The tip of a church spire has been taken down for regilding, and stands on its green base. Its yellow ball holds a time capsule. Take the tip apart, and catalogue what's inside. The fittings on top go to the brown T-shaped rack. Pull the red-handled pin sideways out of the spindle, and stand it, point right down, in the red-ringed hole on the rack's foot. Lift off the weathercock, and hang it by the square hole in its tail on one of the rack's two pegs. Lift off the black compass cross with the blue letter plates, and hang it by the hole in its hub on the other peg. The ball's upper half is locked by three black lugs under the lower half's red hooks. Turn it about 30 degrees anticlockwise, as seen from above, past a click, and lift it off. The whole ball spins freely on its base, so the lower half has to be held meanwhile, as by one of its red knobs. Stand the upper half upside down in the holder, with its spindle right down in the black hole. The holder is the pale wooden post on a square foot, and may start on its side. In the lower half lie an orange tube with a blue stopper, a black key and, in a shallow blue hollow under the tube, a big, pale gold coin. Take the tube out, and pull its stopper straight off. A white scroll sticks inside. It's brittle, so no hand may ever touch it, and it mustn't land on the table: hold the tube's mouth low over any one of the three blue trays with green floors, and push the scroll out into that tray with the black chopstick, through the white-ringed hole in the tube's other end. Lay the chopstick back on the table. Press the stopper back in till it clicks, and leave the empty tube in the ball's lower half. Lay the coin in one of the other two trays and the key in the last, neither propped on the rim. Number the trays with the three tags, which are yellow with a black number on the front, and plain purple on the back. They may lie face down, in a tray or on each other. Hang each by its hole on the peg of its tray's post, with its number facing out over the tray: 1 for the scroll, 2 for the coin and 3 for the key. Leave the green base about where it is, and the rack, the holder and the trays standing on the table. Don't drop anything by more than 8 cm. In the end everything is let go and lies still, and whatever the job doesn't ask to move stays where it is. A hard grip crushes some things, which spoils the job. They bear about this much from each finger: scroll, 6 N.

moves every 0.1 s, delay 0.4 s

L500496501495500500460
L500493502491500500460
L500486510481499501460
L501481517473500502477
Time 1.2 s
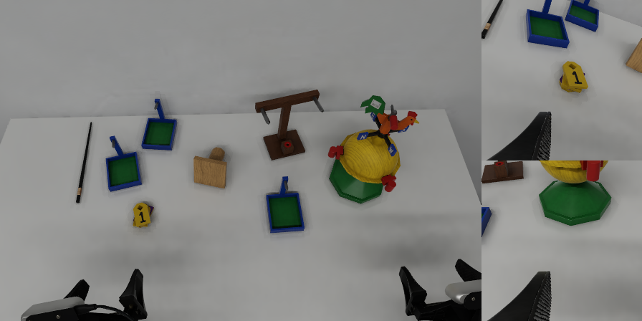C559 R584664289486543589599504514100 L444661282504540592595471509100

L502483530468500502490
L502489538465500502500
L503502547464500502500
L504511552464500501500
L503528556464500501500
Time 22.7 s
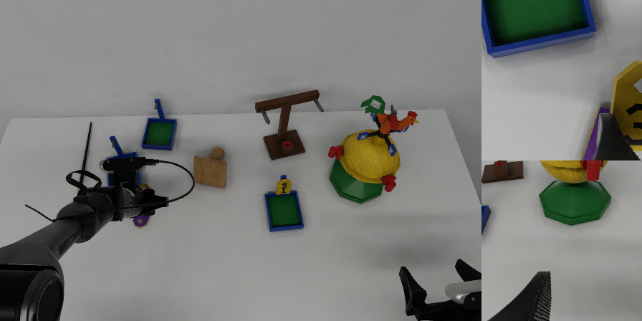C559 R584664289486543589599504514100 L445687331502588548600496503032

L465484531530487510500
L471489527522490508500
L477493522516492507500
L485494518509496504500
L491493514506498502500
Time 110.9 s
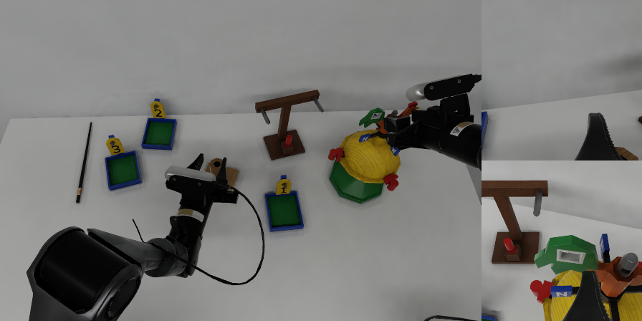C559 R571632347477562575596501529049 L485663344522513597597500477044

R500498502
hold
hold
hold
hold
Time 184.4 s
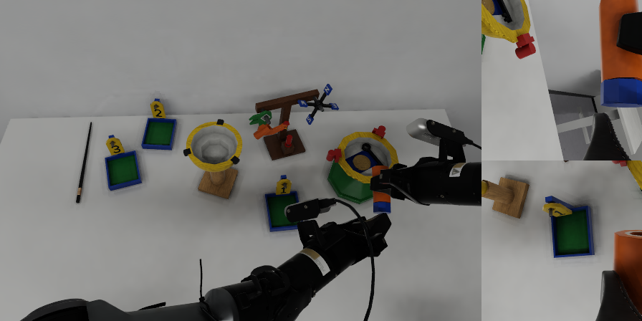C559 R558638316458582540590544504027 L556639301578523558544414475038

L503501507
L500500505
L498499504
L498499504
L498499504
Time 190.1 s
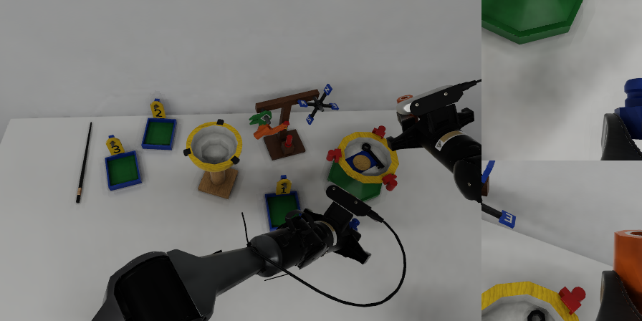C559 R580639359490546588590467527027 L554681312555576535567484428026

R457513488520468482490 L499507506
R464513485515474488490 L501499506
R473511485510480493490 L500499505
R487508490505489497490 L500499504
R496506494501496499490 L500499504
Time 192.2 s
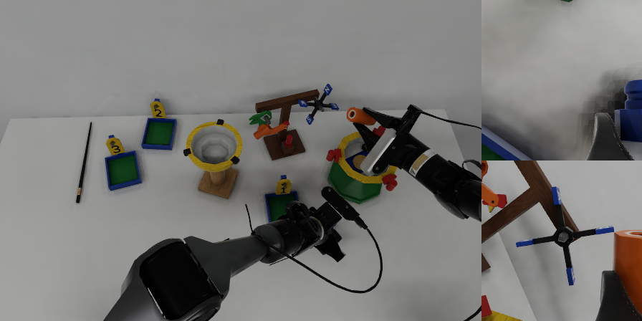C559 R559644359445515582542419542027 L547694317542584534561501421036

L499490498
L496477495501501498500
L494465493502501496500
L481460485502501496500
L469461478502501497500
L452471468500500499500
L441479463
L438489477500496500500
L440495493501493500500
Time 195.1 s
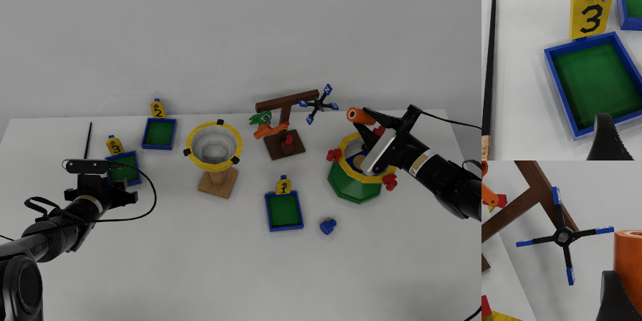C559 R559644359445515582542419542027 L426681339502565576600499498036

L474505550505499503500
L480506536503498503500
L489506517
L494505506
L497503501
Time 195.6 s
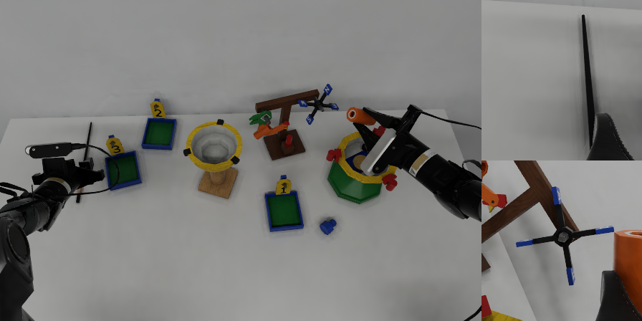C559 R559644359445515582542419542027 L405683355494558581600499507036

L498502500
L499502500
L499502500
L499502499
hold
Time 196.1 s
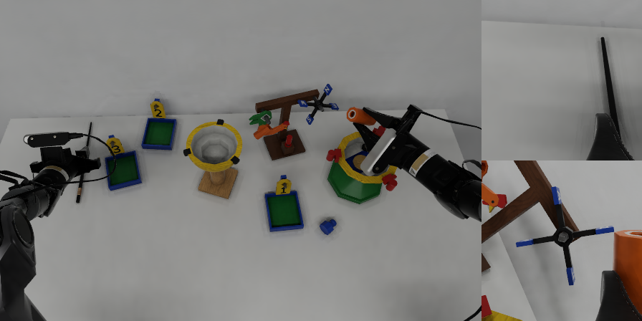C559 R559644359445515582542419542027 L401684362493557582600501508036

hold
hold
hold
L502504502499501500482
L503507503500501500482
L503514505500501500491
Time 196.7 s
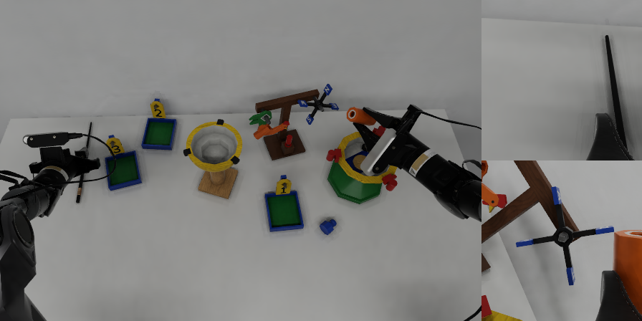C559 R559644359445515582542419542027 L400685362492557582600501509036

L504519507
L505518509
L505515510
L504509509
L504504507
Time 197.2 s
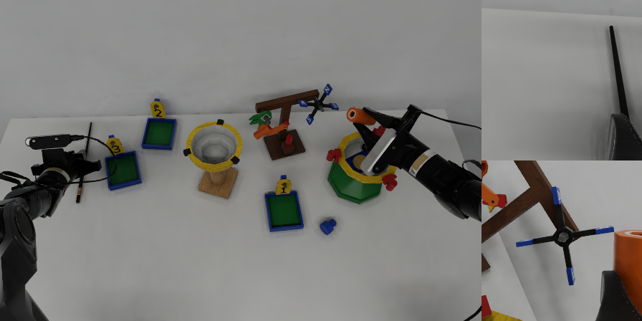C559 R559644359445515582542419542027 L400689362491559581600501510019

L504500505
L504498504
L504498503
L504498503
L504498503
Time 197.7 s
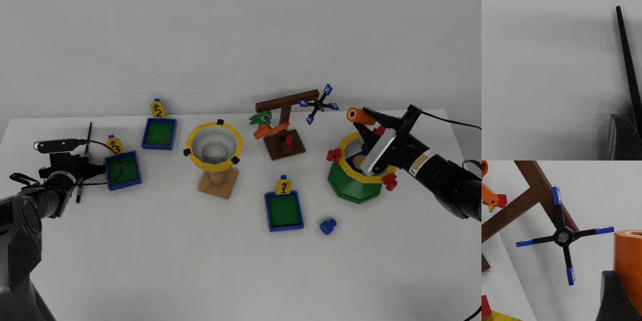C559 R559644359445515582542419542027 L400695364491559581600501510019

L504499502
L503499502
hold
hold
hold
hold
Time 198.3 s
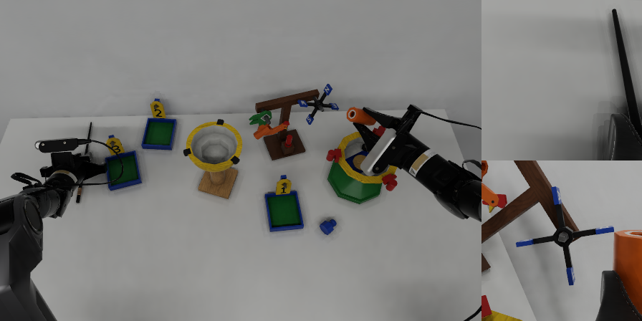C559 R559644359445515582542419542027 L401695364492558581600501509019

L500499500500501500481
L500499500500500500481
L499500499500500500495
hold
hold
R492504495499498500490 L499495499
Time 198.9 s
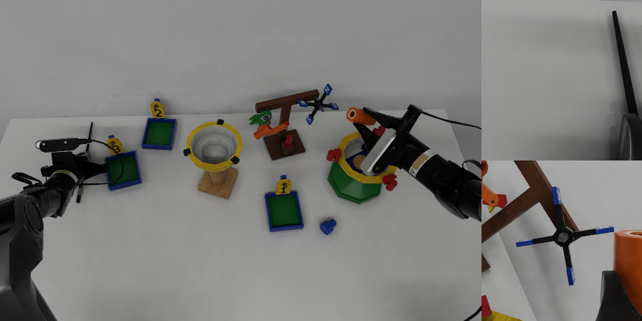C559 R559644359445515582542419542027 L401695365493557582600501508005

R484507490498496500490 L499490499
R468515478496492500490 L502479497499500501496
R456520467494488500490 L504468494
R449524456492485500490 L513457484497501505496
R447524450492484500490 L522453475496501508496
R448523445492483499490 L531453462495502511496
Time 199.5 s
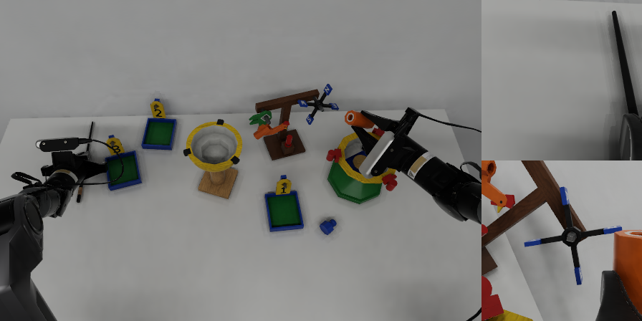C559 R557646357444517581541420545027 L402693365493557582600501508005

R451523441492483498490 L535455453494503512496
R453525449492484498490 L536463446492504512496
R454529457492484498490 L536469443491504512496
R454535475492485498490 L543480448487508512496
R453542487492486497490 L549488454484511513496
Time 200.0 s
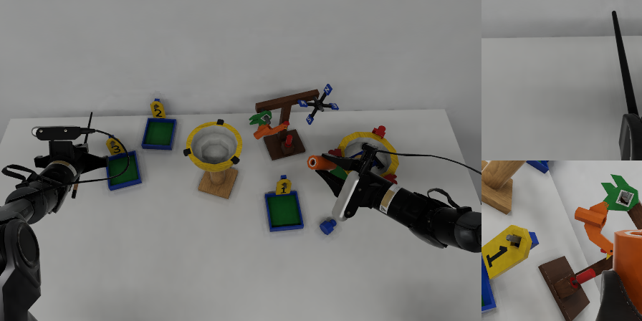C559 R537658337429528565528427563027 L410674357490559580599510505005

R461538496494489498490 L560495461480517511496
R469532500497492499490 L568499464477522510496
R481520501499495500490 L572499462477526507496
R490511502 L571497460478527504496
R494502501 L568495454479529502496
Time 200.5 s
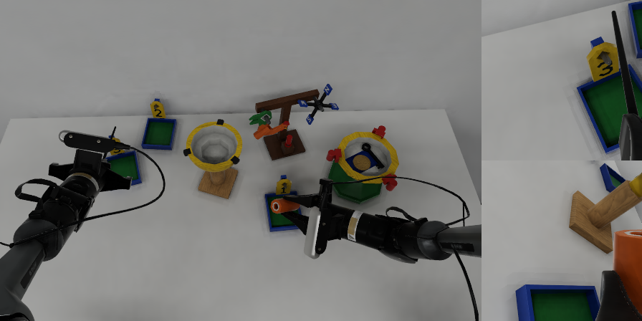C559 R520674322419539544510436576027 L429662339488568572596527490005

R495498501 L567494450480530501496
R495496501 L563491445482531500496
R496496501 L560489442483532498496
R496496501 L551489447485528498496
R496496501 L543490453487525498496
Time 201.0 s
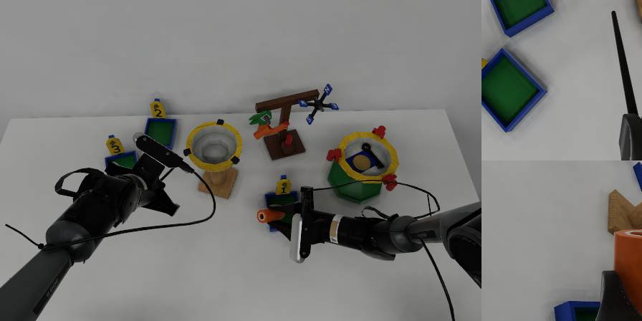C559 R514683321418542539505439579027 L460661325507587549581524447005

R496497501 L530495469491517498496
R498498501 L521500482494510499496
L514504493497505500496
L511507498497502501496
L508507499
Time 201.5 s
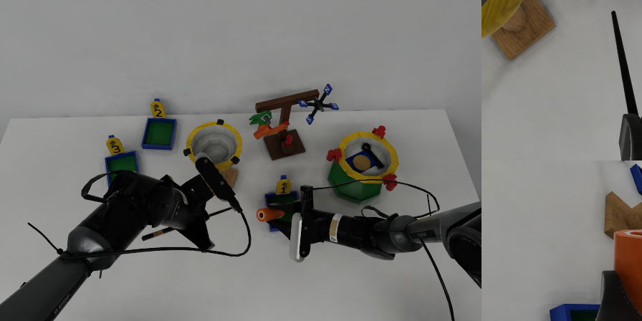C559 R514682322418541539506438578027 L483658307525594525555508417005

L506506500
L503504500
L502502500
hold
hold
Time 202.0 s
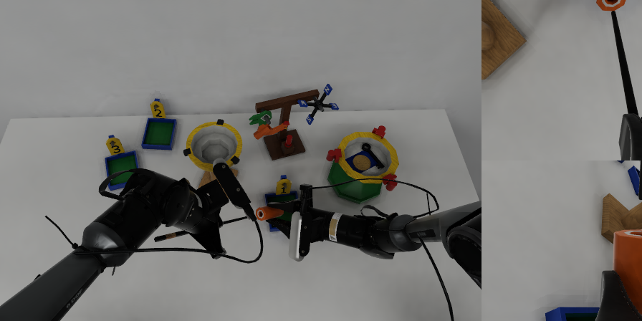C559 R514681322417540539506438578027 L488659305527594520549505413005

L501501498
L501502498
L500501499
hold
hold
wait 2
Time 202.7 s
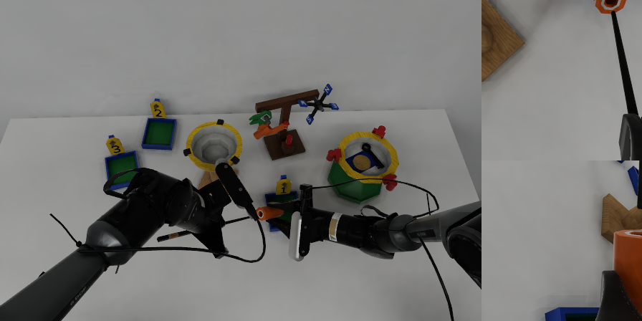C559 R514681322417540539506437578027 L489659306527594520549505413005

L500501499
L501501500
L503502501500500499496
L504502502
L505503502
L506503503
L507502504
L508502504
L509503505
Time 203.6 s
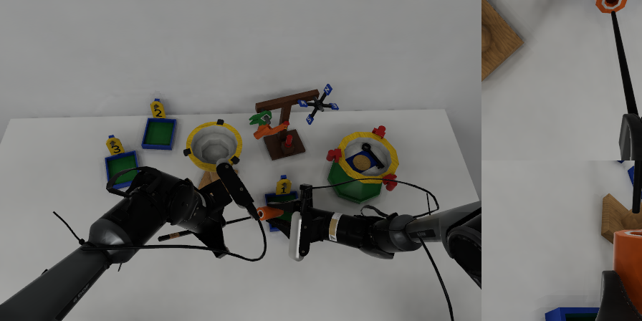C559 R514681322417540539506438578027 L489660306526595519549504413005

L509503505
L508503505
L509503506
R498498499 L511504507
R498497499 L512504507
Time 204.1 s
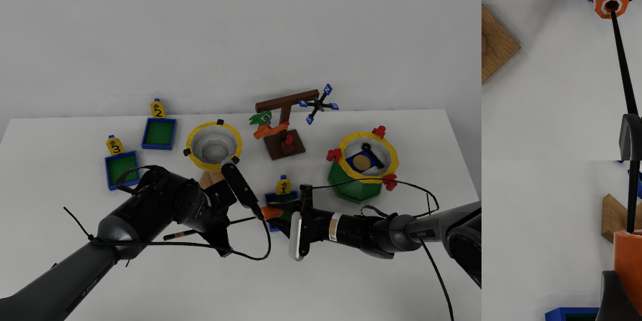C559 R514682322417541539506438578027 L491662307526595518549503413005

R497496498 L510503507503500498496
R496494498 L511503507503500498496
R495494498502499502490 L513504508503501498496
R495494498502499502490 L514505509503501498496
R495493497502499502490 L513505508503500498496
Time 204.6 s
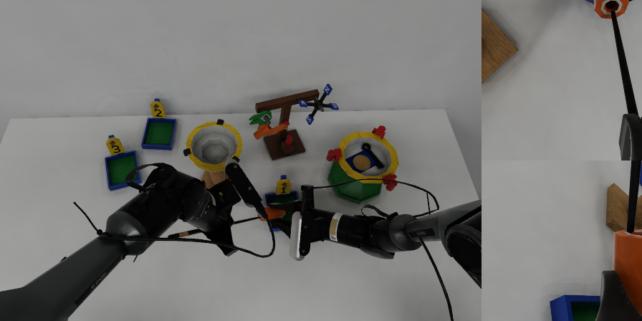C559 R515684323419543539506439579027 L492663307525595517549503413005

R494492497502498503490 L514505508503500497496
R493491496502497503490 L516505509503500497496
R492490496503497504490 L517506510503500497496
R491489496503497504490 L500500500500500500496
R489487495503496504490 L500500500
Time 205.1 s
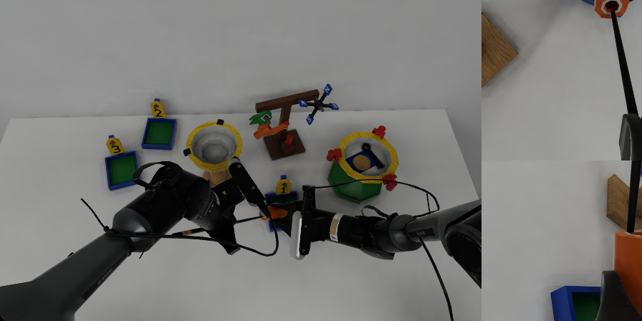C559 R516685323420545541507439579027 L493664308525595517549503413005

R489486495503496505490
R491487496503497504490 L502501502
R492488497503497504490 L503501502
R492488497503497504490 L503501502
R492488497503497504490 L500499501
